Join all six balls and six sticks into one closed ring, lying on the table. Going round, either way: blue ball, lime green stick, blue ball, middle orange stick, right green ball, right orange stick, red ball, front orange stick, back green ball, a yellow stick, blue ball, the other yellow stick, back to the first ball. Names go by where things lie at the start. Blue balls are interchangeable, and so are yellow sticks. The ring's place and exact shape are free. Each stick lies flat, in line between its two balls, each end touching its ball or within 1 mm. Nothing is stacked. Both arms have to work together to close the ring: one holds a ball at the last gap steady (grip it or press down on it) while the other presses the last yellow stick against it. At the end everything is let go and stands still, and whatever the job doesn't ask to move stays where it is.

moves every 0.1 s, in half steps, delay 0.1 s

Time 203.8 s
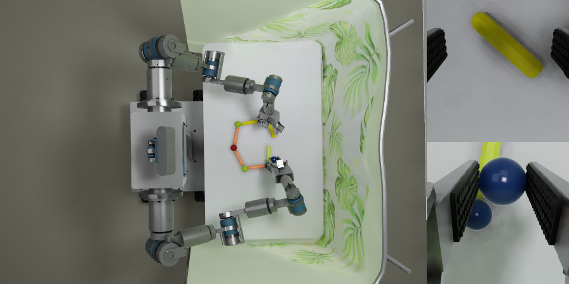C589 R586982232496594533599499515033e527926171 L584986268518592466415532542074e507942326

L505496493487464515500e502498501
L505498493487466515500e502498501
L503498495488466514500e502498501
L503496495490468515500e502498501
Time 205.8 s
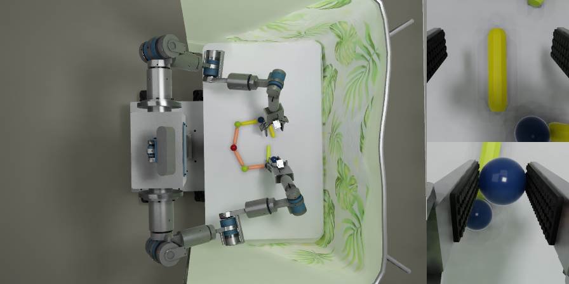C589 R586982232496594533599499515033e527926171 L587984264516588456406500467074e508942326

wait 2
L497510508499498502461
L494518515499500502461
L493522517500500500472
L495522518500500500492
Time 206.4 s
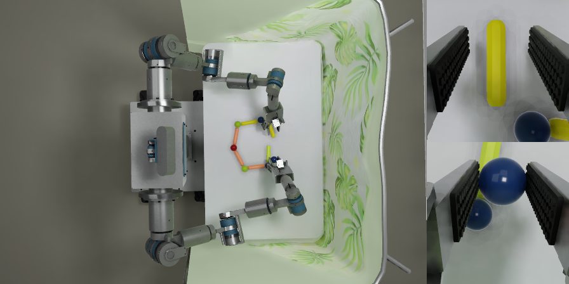C589 R586982232496594533599499515033e527926171 L586986266516588455406500466038e507943328

L494518513
L497520508
L498526506
L498526506
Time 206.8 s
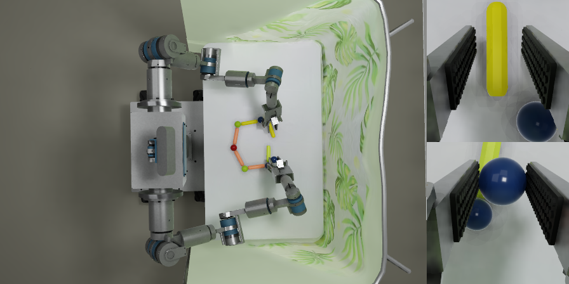C589 R586982232496594533599499515033e527926171 L585991269516588455406500466034e504945329

L498518503
L499516502
L500520500
L500514500
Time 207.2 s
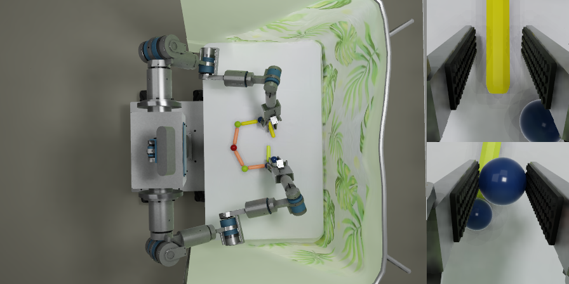C589 R586982232496594533599499515033e527926171 L585995269516588455406500466034e503946330

L500508500
L500508500
L499506502500500500477
L500502500500500500477
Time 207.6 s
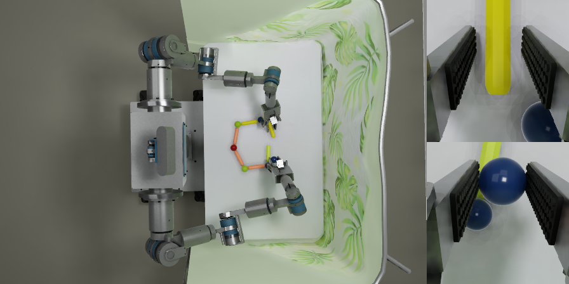C589 R586982232496594533599499515033e527926171 L585996269516588455406499466026e502946330

L500500500501500498485
L500500500500500500494
L500502500500500500494
L500500500500500500494
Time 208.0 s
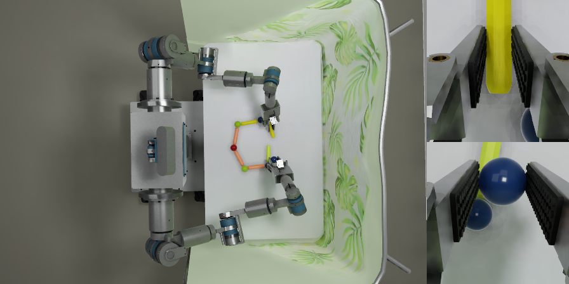C589 R586982232496594533599499515033e527926171 L585997269516588455406500466018e502946330

L497496498500500500504
L495494497
L491496496
L487498494
L487500494
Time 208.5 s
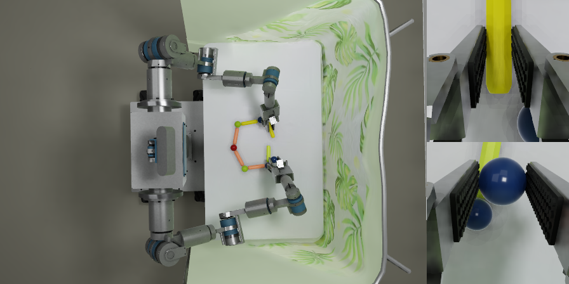C589 R586982232496594533599499515033e527926171 L584996269516588456406500466018e501947330

L489500495
L489500495
L489500495
L491500496
